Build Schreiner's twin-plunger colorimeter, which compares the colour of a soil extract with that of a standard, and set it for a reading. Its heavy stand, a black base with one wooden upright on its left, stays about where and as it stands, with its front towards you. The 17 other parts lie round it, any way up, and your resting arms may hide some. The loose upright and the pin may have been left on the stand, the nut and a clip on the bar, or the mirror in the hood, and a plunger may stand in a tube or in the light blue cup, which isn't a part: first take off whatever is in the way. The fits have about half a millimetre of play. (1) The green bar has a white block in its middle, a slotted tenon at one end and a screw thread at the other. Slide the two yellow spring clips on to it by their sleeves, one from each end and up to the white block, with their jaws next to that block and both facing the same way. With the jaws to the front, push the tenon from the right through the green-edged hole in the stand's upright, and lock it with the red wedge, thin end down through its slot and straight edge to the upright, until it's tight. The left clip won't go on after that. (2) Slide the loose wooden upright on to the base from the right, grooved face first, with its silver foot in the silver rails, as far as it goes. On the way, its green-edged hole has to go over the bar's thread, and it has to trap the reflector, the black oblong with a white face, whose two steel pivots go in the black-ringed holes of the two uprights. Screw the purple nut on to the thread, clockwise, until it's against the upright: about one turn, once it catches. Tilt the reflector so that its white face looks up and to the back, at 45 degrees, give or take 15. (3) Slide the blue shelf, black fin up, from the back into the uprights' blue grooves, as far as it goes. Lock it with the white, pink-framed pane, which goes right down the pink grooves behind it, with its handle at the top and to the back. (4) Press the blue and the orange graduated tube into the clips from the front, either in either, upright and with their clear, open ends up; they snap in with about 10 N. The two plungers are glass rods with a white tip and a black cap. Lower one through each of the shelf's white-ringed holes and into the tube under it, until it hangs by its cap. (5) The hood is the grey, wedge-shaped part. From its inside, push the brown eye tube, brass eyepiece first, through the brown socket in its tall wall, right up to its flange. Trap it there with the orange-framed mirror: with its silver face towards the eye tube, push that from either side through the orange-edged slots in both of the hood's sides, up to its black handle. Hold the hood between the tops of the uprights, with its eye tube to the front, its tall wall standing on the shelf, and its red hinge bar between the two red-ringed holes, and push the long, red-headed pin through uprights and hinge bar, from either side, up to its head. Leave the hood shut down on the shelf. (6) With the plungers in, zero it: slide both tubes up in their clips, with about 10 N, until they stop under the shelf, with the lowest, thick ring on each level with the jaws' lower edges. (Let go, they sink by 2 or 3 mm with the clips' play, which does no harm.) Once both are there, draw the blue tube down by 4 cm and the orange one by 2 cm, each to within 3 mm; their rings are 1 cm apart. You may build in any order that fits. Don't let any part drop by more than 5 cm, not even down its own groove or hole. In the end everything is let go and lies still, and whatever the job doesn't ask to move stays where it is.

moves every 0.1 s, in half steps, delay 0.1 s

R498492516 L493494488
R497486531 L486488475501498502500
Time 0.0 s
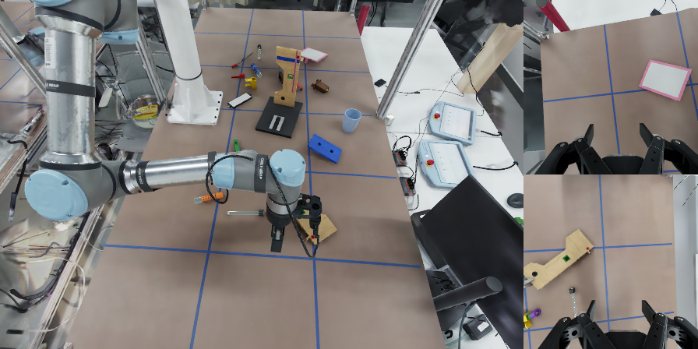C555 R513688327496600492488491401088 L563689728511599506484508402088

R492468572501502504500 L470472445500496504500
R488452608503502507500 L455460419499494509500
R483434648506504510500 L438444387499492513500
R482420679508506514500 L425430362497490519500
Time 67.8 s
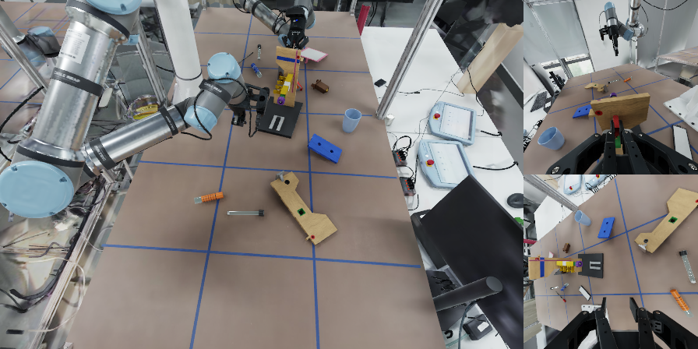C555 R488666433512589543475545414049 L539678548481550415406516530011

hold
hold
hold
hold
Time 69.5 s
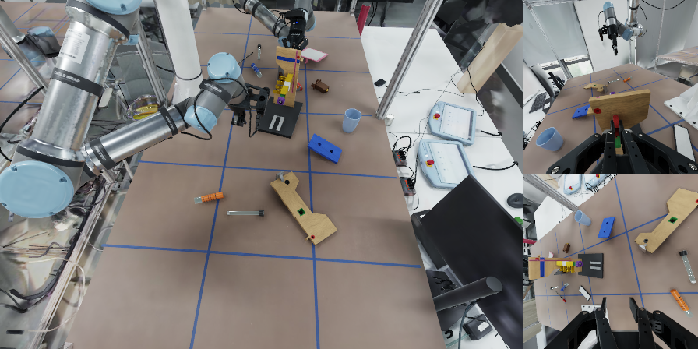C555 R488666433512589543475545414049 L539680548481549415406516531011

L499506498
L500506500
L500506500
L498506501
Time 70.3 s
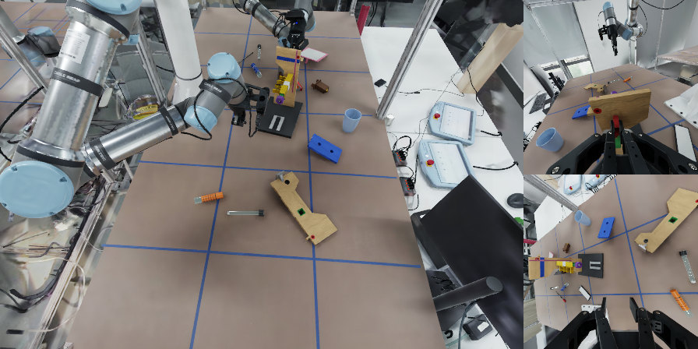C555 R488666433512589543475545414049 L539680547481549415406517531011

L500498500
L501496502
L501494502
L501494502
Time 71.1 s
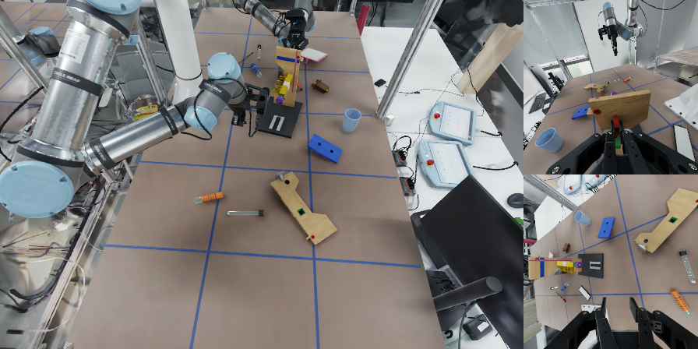C555 R488666433512589543475545414049 L539680547481549415406516531011

hold
hold
hold
hold
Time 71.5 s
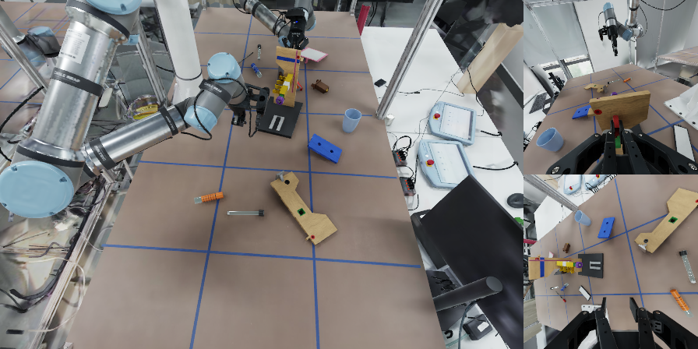C555 R488666433512589543475545414049 L539679548481549415406516531011

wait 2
L499502496
L498502494
L498504494
L496506495
L494506496
L494508496
L495508498
L495508498
L496508500
L496508500
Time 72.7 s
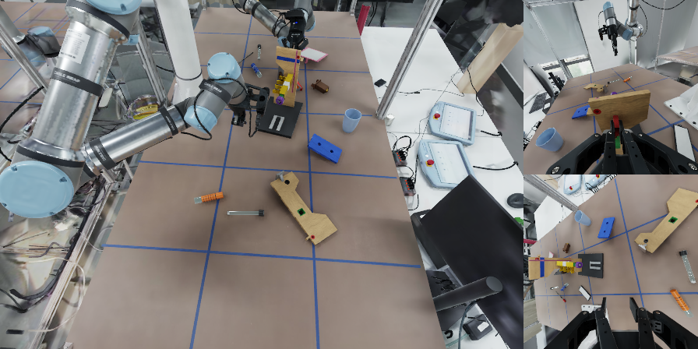C555 R488666433512589543475545414049 L538680547481549415406516530011

L494508500
L494508500
L494510500
L494508500
L492508501
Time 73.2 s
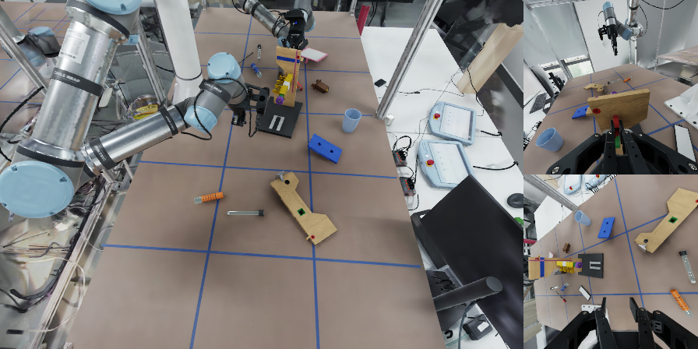C555 R488666433512589543475545414049 L538680548481549415406517530011

L494508500
L494506500
L496506500
L497504499
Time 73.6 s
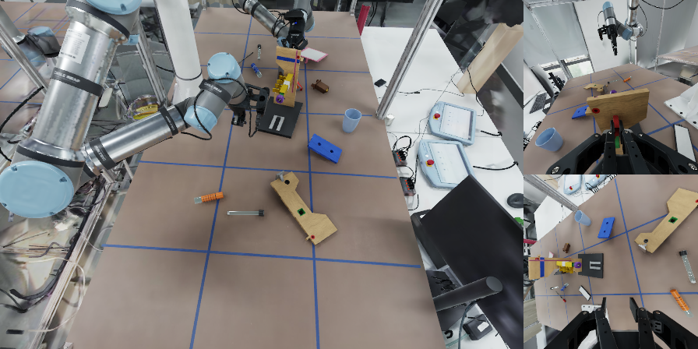C555 R488666433512589543475545414049 L538681548481549415406517530011

L497504499
L497504499
L497504499
L497504499
L500500500
hold
L500498500
L501496502
L501496502
L503496501
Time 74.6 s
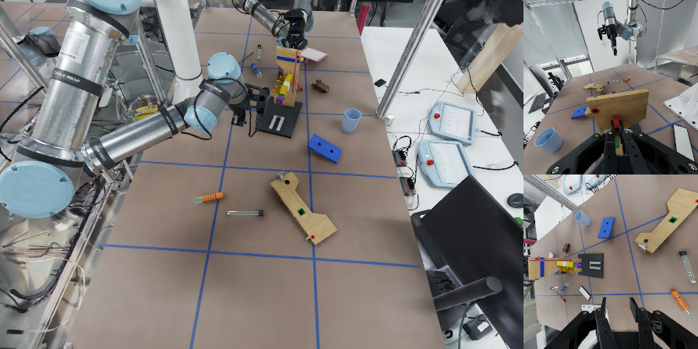C555 R488666433512589543475545414049 L538681548481549415406516531011

L502496499
L502496499
hold
hold
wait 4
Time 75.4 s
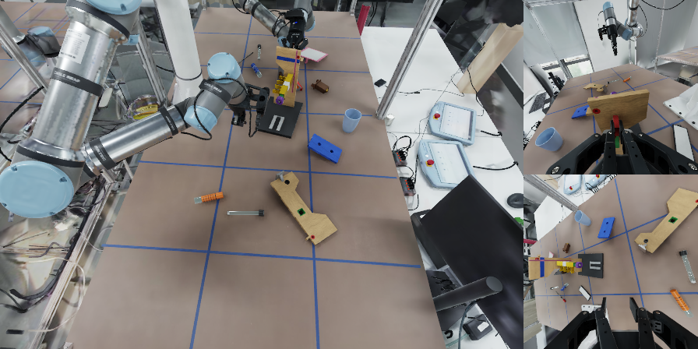C555 R488666433512589543475545414049 L538680548481549415406516531011

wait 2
L502502499501500502490
L504502499502500506490
L505504496504500509490
L507504497505500513490
L507504495504500516490
L507504495504500516490
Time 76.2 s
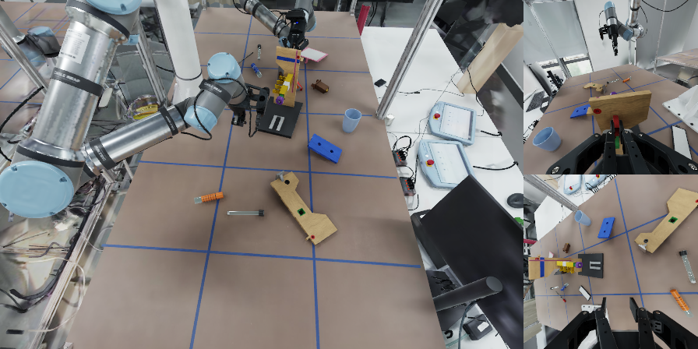C555 R488666433512589543475545414049 L539680547479549416406513531011

L507506497504500516490
L507508497506500515490
L507514497506500515490
L507520497506500515490
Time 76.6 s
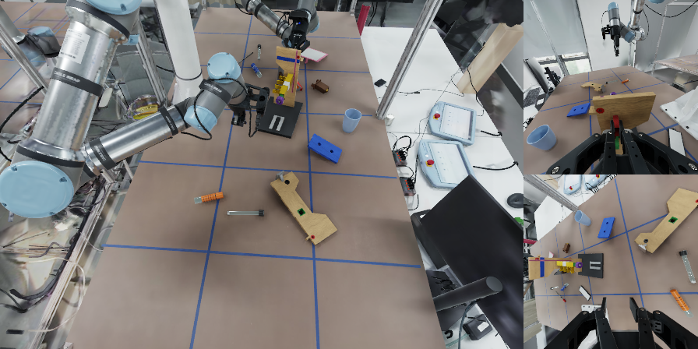C555 R488666433512589543475545414049 L540680547476549416405507531011

L500500500500500500490
L500500500500500500490
L496498501
L496498501
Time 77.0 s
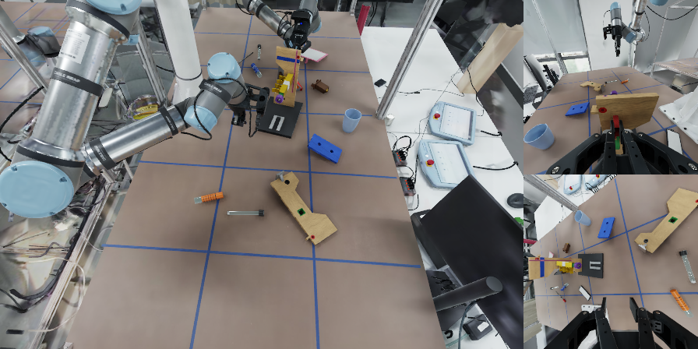C555 R488666433512589543475545414049 L540680546475549417405504531011

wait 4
L498506501
L501508502
L500512500
L500514500
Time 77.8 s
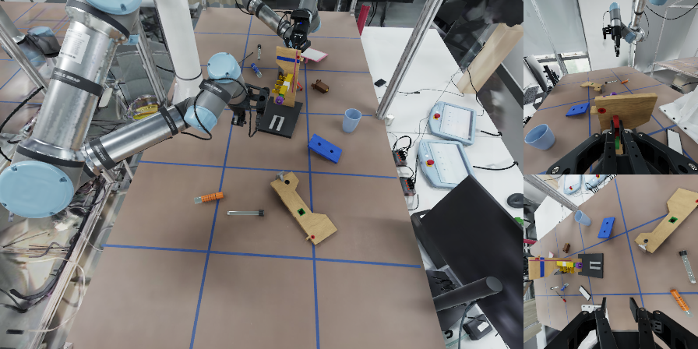C555 R488666433512589543475545414049 L540680547475549417405505531011

L500518500
L500522500501500502490
L500526500
L502530499501500504490
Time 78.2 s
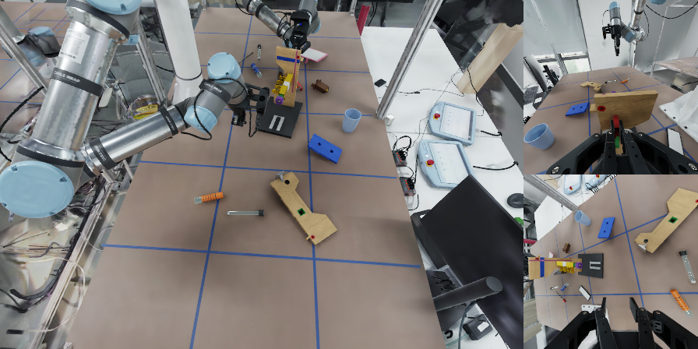C555 R488666433512589543475545414049 L540681547475549417405505531011

L499534498
L499534498502500506490
L499534498
L499532498502498506490
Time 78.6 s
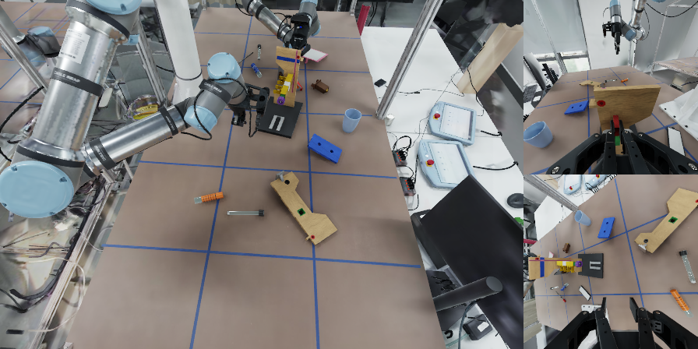C555 R488666433512589543475545414049 L540685547474549417405504531011

L499526498
L499522498
L499518498
L499516498
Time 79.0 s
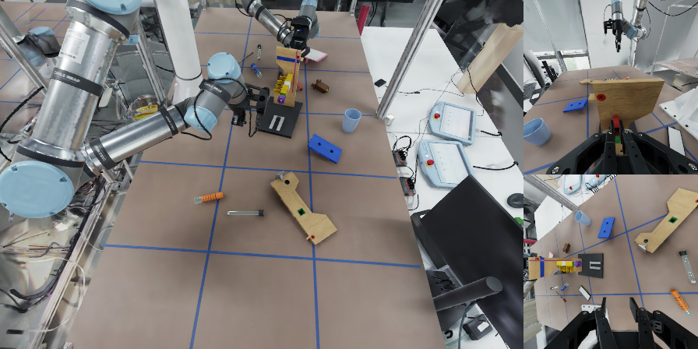C555 R488666433512589543475545414049 L540688547474549417405502531011

L499516498
L499516498
L499516498503500503490
L500500500500500500490
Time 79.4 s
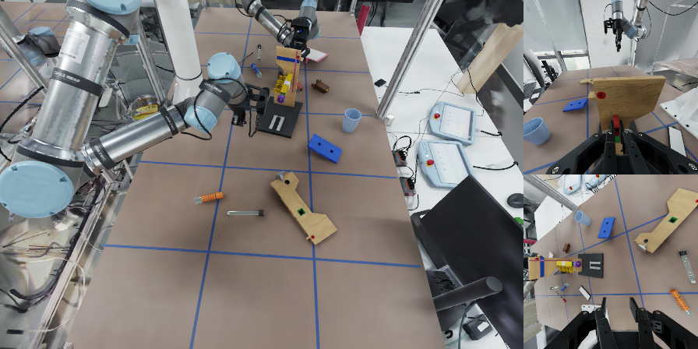C555 R488666433512589543475545414049 L541689547474549417405502531011

L500500500
hold
hold
hold
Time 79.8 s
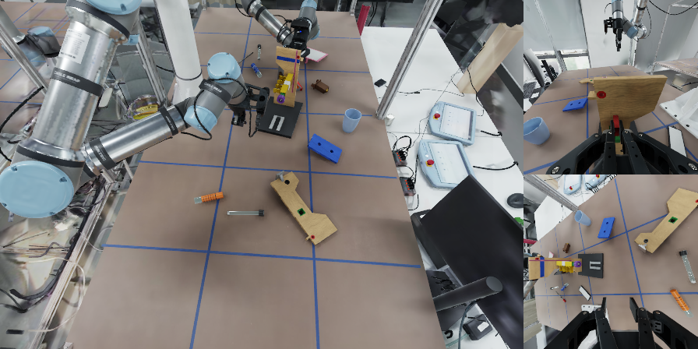C555 R488666433512589543475545414049 L541689547474549417405502531011

hold
L500500500500500500522
L500500500500500500522
L500500500500500500522
L500500500500500500522
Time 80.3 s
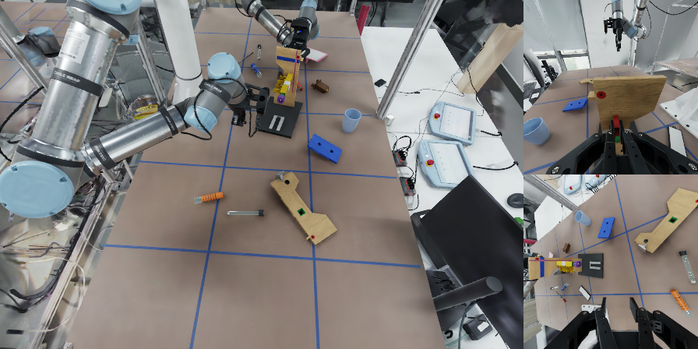C555 R488666433512589543475545414049 L541689547474549417405502531016

L500500500500500500513
hold
hold
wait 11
R499514496498496501512 L504492516
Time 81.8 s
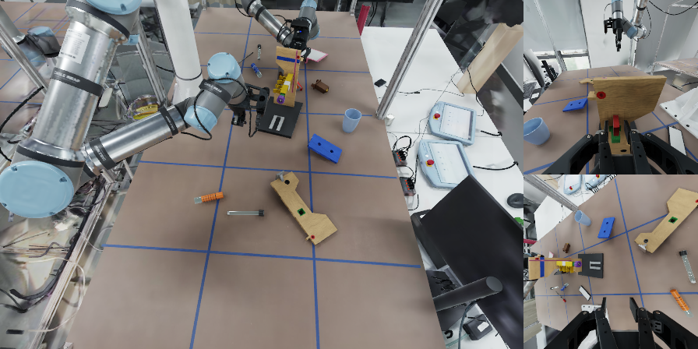C555 R488666433512589543475545414049 L540689547474549417405502531033

R496526491494492502512 L509484529
R486560482487482510512 L517468554501498502500
R478588472480472514511 L523456575501496502500
R462618463476458522500 L517448594507484512500
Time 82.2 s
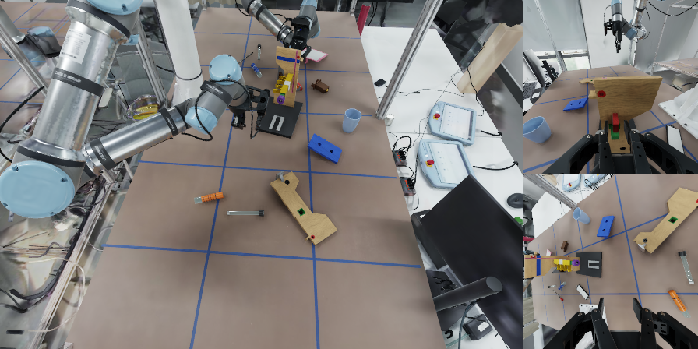C555 R487669432509590542478543412060 L541688550474549417405502531033

R447640458475448529500 L507444607510472520500
R428648457478440537500 L484446614518454534500
R413648459480436542500 L462450618522440545500
R405632471488440546500 L444456614527426554500
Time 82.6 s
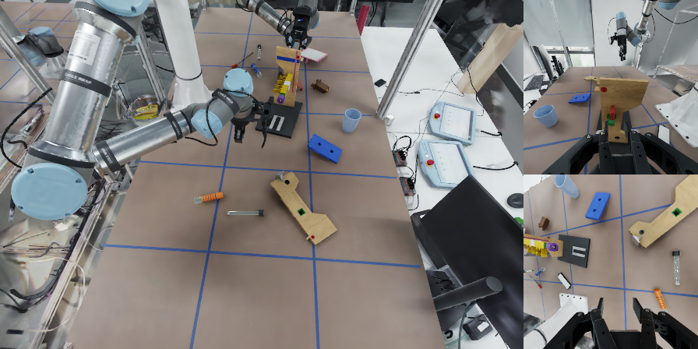C555 R482684427492594532492531405061 L542682562479551416402493521033

R402616480494444545500 L428462612530418559500
R408584506506458543500 L419466607531412563500
R415556529514472542500 L413470601532410565500
R413514562528484543500 L409474598533408567500
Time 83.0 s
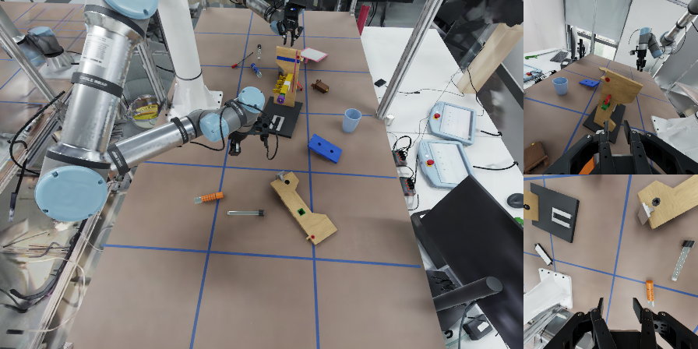C555 R471699424468591524508528404061 L535677575493557418406469486033

R410480589538494547500 L411474595535406568500
R409442607546502553500 L411474597535406568500
R408414617552506557500 L414474598536406570500
R415388617556510560500 L413472603535406568500
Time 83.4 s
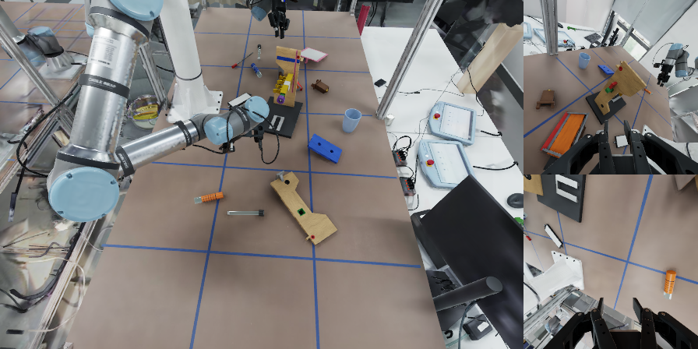C555 R460698434450579535505543410061 L524674587506569427431451448033

R422372614557510559500 L414472604535406568500
R436354606558512561500 L414468609532410565500
R446342598558512561500 L414468611530416561500
R461332588558512561500 L419468607527428552500
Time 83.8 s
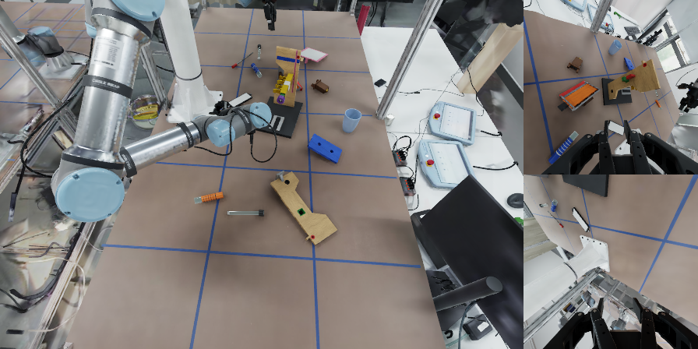C555 R450683447435554553489562422061 L514671599510581442472446421033

R473324579558514561500 L426468602521440543500
R488318567558514561500 L440472583517456532500
R498314556558514561500 L452476568511468523500
R515312544559514563500 L466482545508480514500
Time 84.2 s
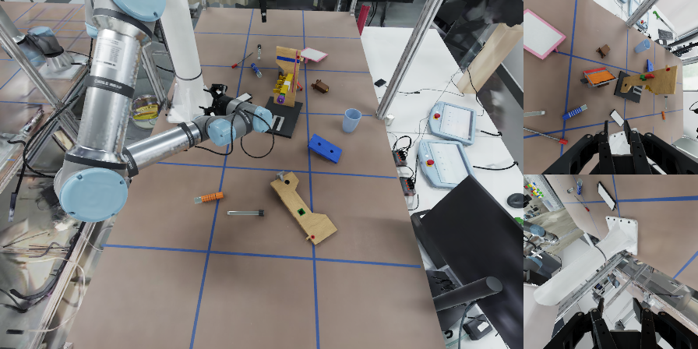C555 R446663457428522566467573440061 L505667611508588452504452412033

R528310532559514563500 L479488528504488509500
R542320520558514561500 L489492515501494504500
R553330509556514560500 L495496509
R569360505543510567500 L499498503
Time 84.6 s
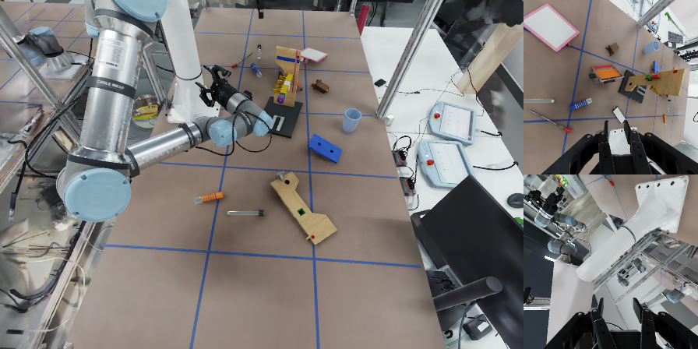C555 R448640462431487571445574461061 L502666615506589455512454412033

R579386504531506574500
R589422508508496587500
R596452514489488599500
R595478519472476605500
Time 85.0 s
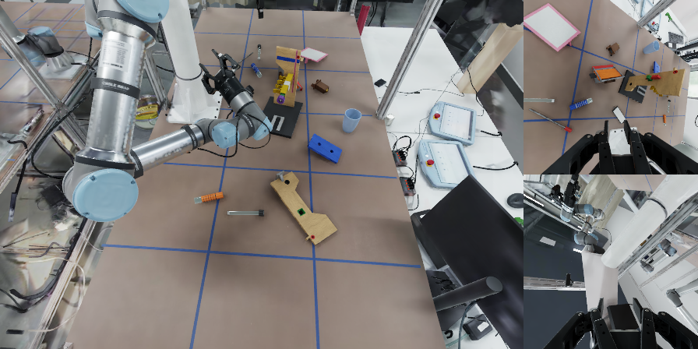C555 R457625463442457570424558472061 L502666616506589455512454412033

R593498524463468609500
R589512525458462611500
R586522527454458613500
R581530526454454613500
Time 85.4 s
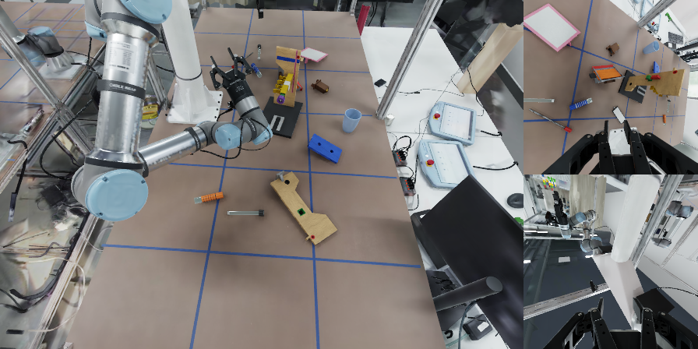C555 R468624465456444571411516457061 L502666616507589455512454412033

R577536528454452613500
R557530520466462584500
R538522515478474558500
R523514508487486533500
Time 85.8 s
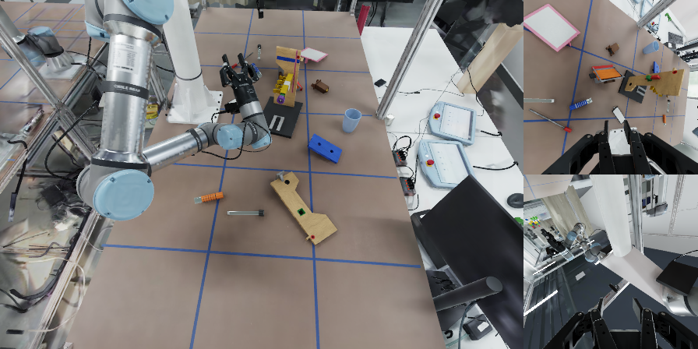C555 R477627468469441574424469443061 L502665615507589455512454412033

R510508505494492517500
R505504502497496508500
R503502501
hold
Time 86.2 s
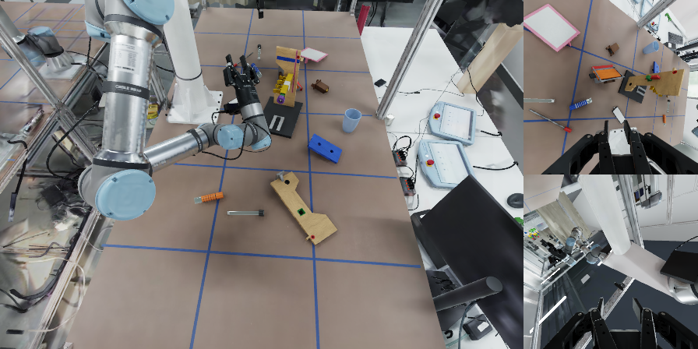C555 R479629469471441575430459441061 L502665615507589455512454412033

hold
hold
hold
R516512507491488525500
R533524513482476552500
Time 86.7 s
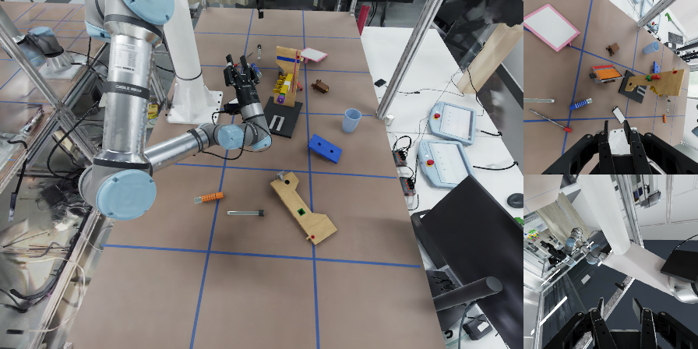C555 R479629469471441576431458441061 L502666615507589455512454412033

R546536519472464577500
R556546521467456597500
R558552522466452606500
R558556522466450612500
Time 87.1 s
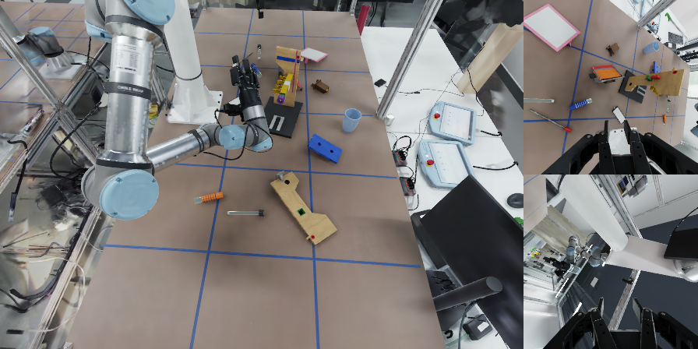C555 R484632471478442578453436439061 L502666615507589455512454412033

R557558520467450614500
R556560521470450615500
R555564519472452616500
R553566520475452617500
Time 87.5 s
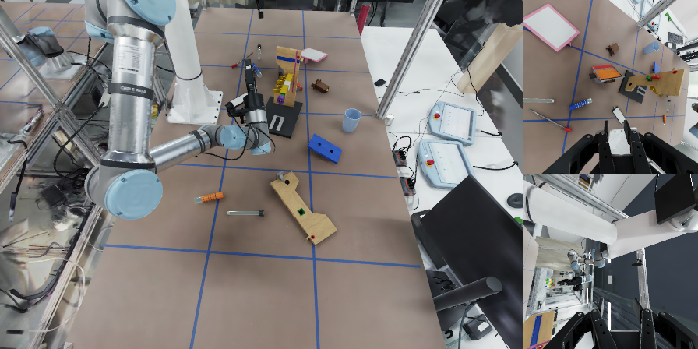C555 R491639474488445583501417445061 L502666615507589455512454412033

R551568516476454619500
R550568517478454620500
R546570514480456619500
R546570514483456621500
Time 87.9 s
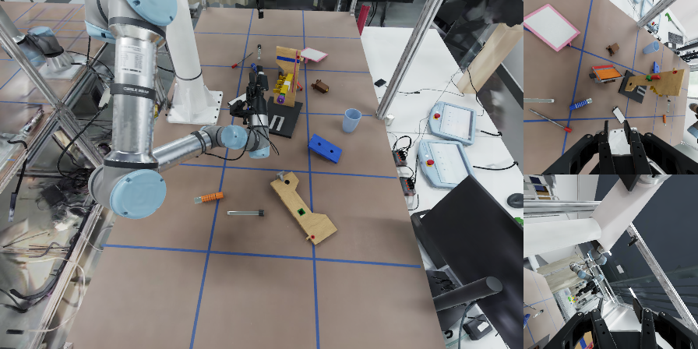C555 R497647476497450587551425459061 L502666615507589455512454412033

R544572513485458622500
R543574511488460623500
R540574510489462625500
R538576509491464624500
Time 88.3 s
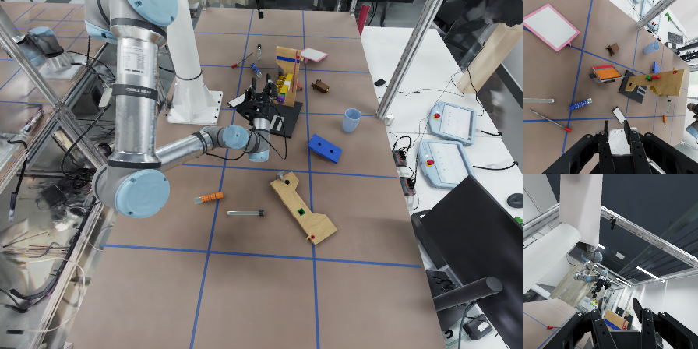C555 R503656477505457590588459476061 L502666615507589455512454412033

R536576505493466625500
R534576504493468625500
R533578502496472626500
R533578502498474627500
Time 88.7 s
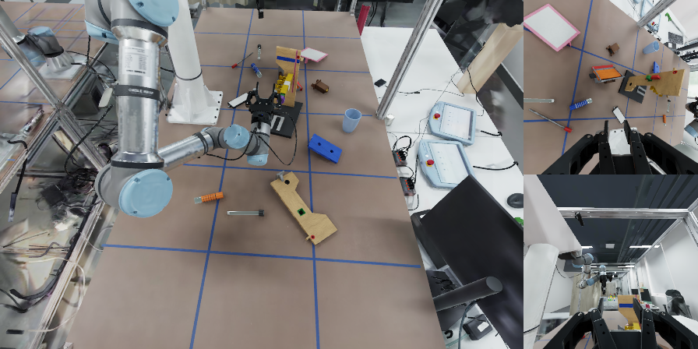C555 R507665478512465593599508490061 L502666615507589455512454412033

R530578501500476627500
R530578499501478629500
R527580498503480628500
R525580497505482629500
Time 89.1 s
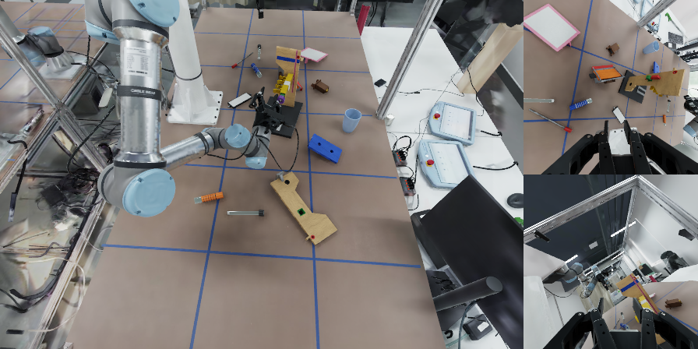C555 R511674478518474595582557500061 L502666615507589455512454412033

R523580493507486628500
R522580491508488630500
R520580490510492629500
R520580490510494629500
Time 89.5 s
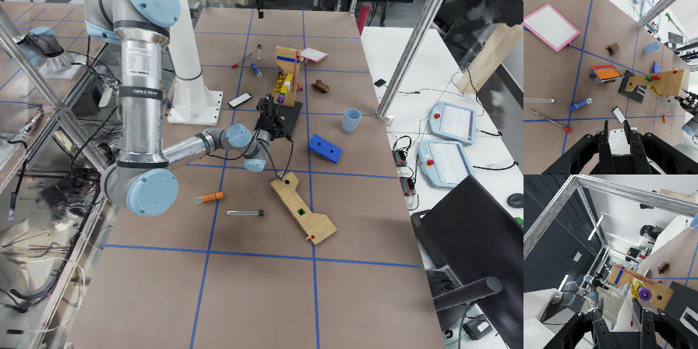C555 R514684477523483596540591506061 L502666615507589455512454412033

R517576489510498625500
R515572488512500618500
R511562489510502603500
R509554490509502589500
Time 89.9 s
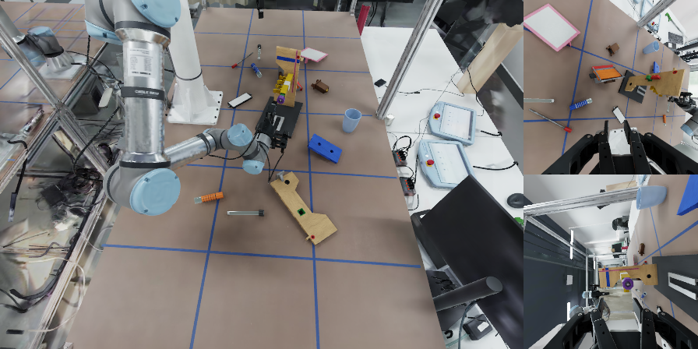C555 R516693476528493596489599510061 L502666615507589455512454412033

R512540508508502565500
R515528526505502545500
R516518541504502526500
R517510549501502514500
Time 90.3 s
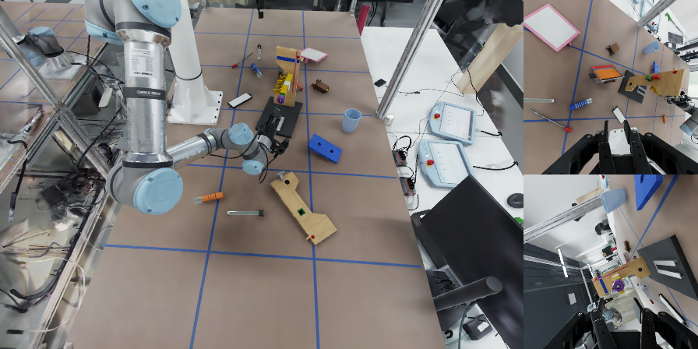C555 R518698477530499595460591514061 L502666615507589455512454412033

R513506538500500506500
R508502527
R504502516
R501500508
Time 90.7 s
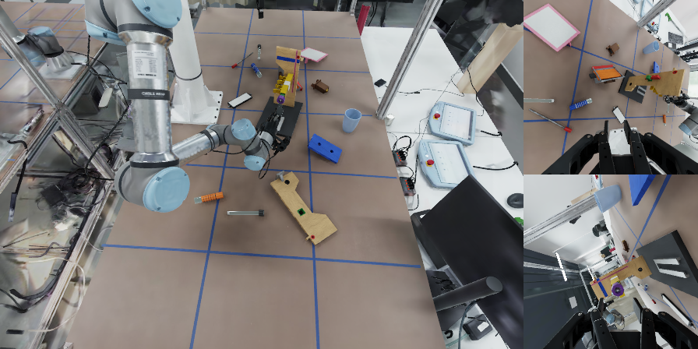C555 R520699481531500595457589514061 L502666615507589455512454412033

R500500504
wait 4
R499500503498500494500
R500500506497500488500
R503502514493500477500
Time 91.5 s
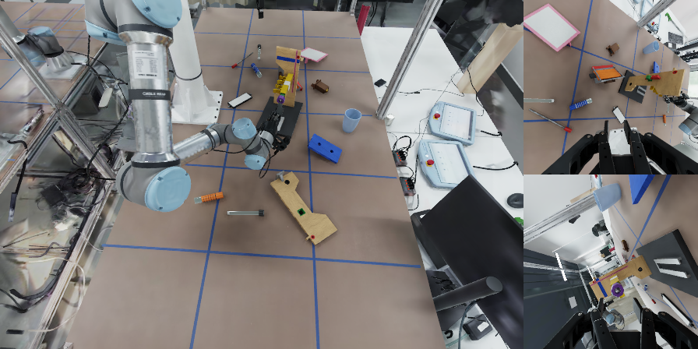C555 R520699482530500595457589514061 L502666615507589455512454412033

R504502520489502468500
R508502525486502458500
R508504527484502455500
R509502529485502450500
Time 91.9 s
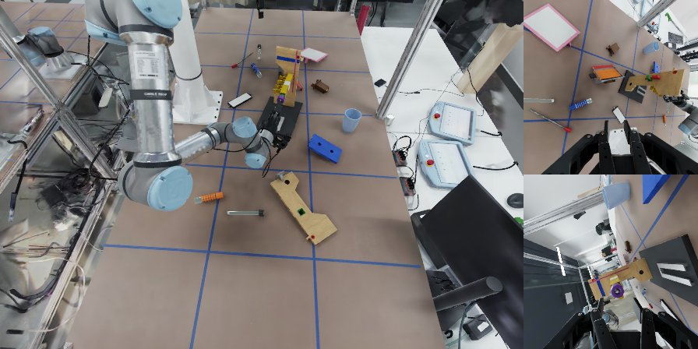C555 R520699484531500595468594511061 L502666615507589455512454412033

R509504529484500448500
R510502531486500452500
R511502532486500458500
R512502542490500469500
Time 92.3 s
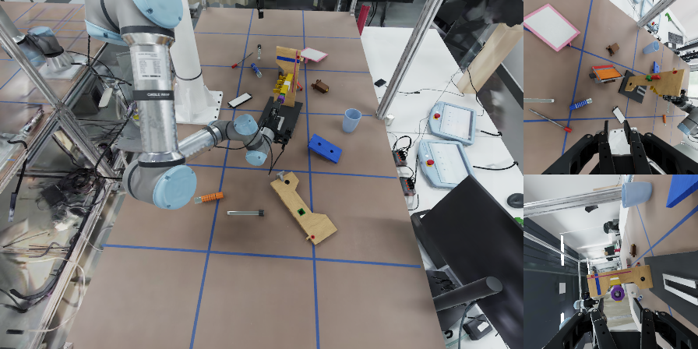C555 R521699488531500595488599504061 L502666615507589455512454412033

R516502552493500481500
R517502554496500489500
R518502551498500494500
R515500544
